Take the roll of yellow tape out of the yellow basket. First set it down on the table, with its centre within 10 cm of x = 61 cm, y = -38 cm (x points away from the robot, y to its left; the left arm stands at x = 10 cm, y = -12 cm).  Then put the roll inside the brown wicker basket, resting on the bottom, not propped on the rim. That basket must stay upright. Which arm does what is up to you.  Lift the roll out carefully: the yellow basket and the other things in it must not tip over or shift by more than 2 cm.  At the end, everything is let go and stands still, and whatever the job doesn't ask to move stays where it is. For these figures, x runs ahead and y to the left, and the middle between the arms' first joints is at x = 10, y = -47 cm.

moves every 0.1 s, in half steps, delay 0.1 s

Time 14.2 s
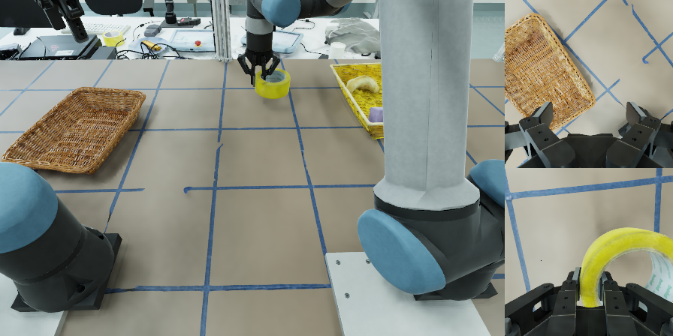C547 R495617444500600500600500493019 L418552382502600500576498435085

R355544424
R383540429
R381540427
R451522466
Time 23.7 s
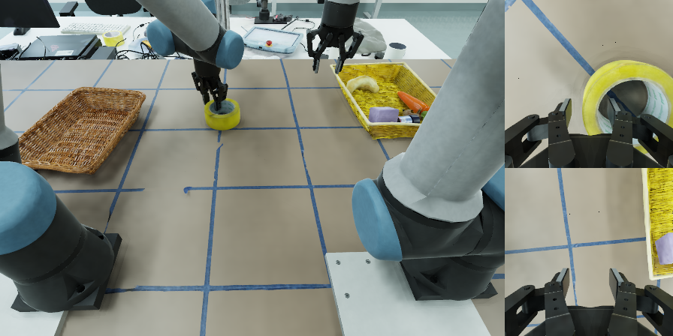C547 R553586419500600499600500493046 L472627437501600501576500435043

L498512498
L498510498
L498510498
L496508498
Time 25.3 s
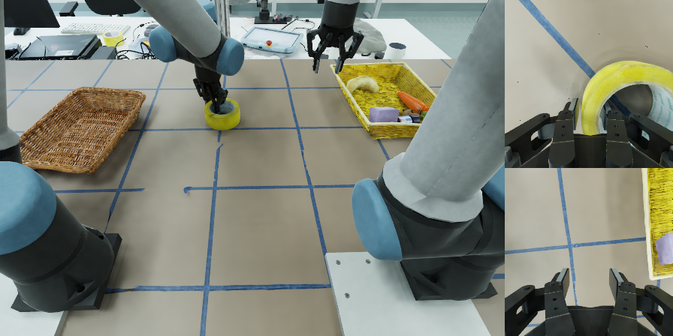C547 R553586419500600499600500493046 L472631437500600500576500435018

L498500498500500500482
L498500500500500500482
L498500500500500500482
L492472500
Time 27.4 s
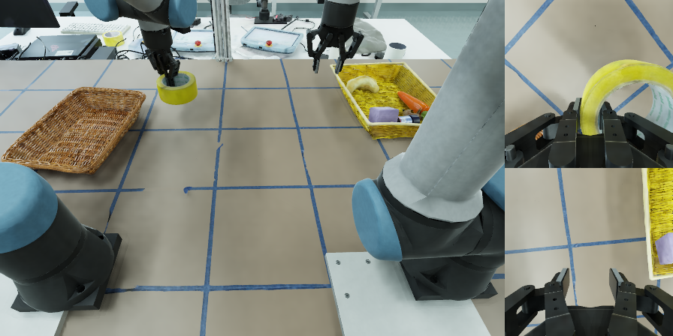C547 R553586419500600499600500493046 L426607434500600500576500435018

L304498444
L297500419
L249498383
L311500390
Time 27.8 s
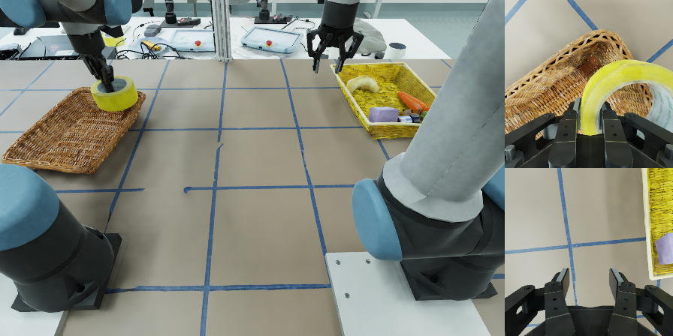C547 R553586419500600499600500493046 L388606420500600500576500435018

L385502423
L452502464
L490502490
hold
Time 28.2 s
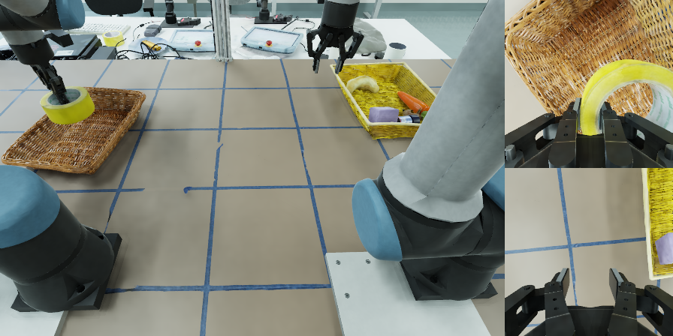C547 R553586419500600499600500493046 L373606411500600500576500435018

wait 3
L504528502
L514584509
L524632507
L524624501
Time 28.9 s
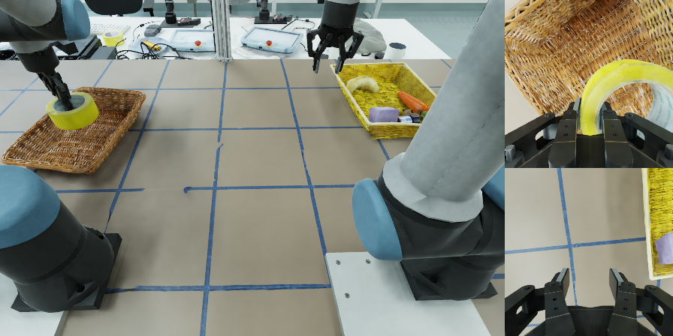C547 R553586419500600499600500493046 L375618412500600501576501435018

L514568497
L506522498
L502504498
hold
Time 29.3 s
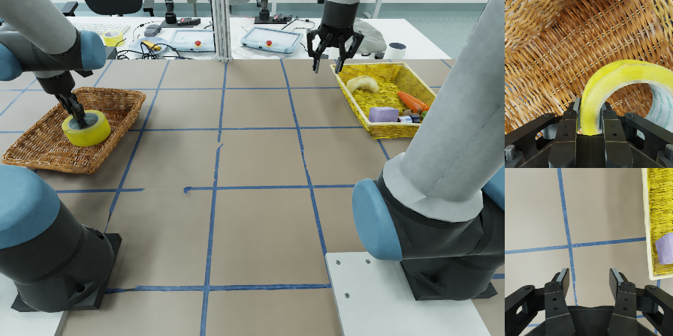C547 R553586419500600499600500493046 L376627412500600500576500435018

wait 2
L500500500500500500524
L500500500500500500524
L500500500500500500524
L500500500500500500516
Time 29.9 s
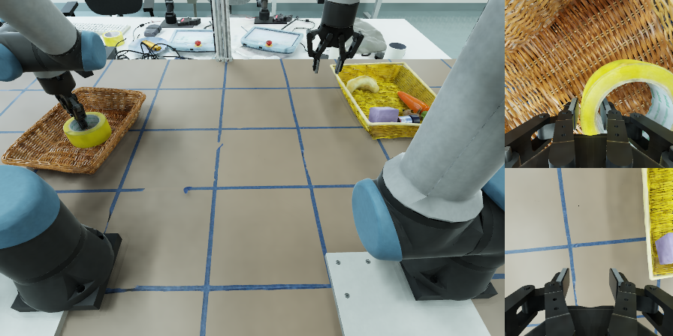C547 R553586419500600499600500493046 L377627412500600500576500435038

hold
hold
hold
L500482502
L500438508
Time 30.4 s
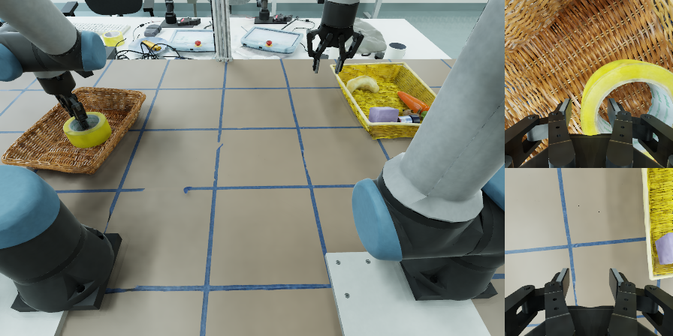C547 R553586419500600499600500493046 L377626412500600500576500435043

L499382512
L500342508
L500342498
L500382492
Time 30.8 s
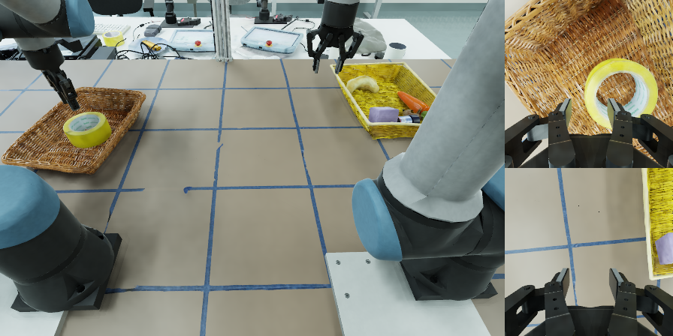C547 R553586419500600499600500493046 L377603412500600500576500435043

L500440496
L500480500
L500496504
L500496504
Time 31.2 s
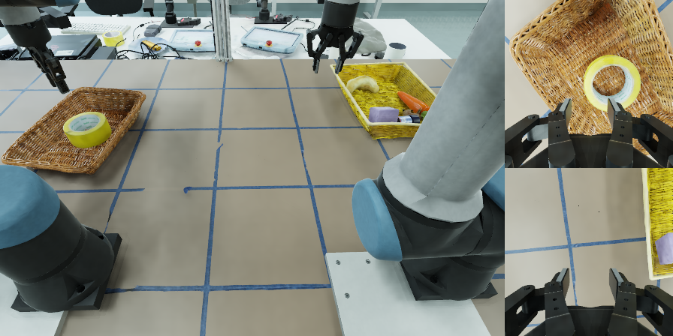C547 R553586419500600499600500493046 L377596411500600500576500435043

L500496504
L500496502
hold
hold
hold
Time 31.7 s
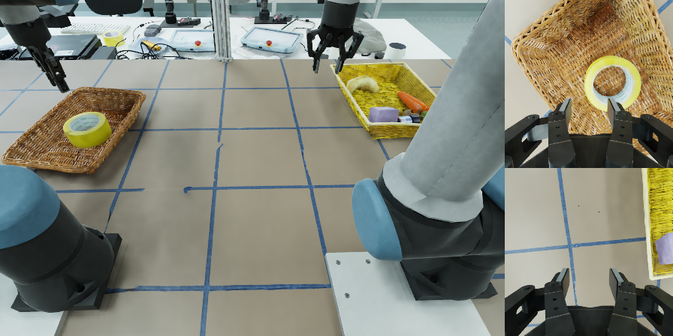C547 R553586419500600499600500493046 L377595412500600500576500435043

hold
hold
hold
hold
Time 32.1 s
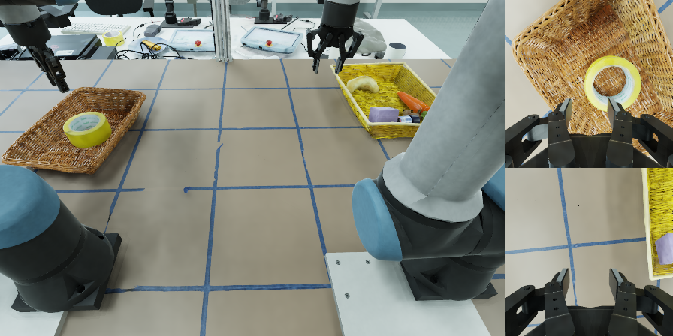C547 R553586419500600499600500493046 L377595412500600500576500435043

hold
hold
hold
hold
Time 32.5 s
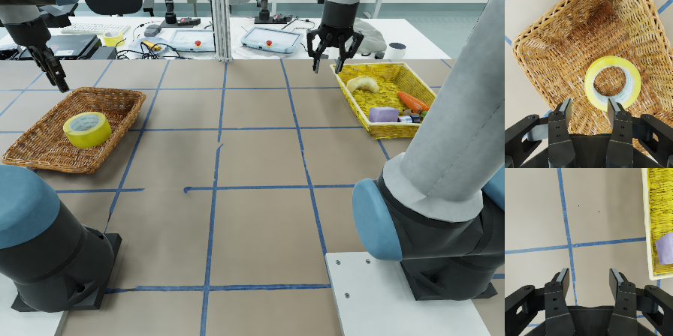C547 R553586419500600499600500493046 L377595412500600500576500435043

done
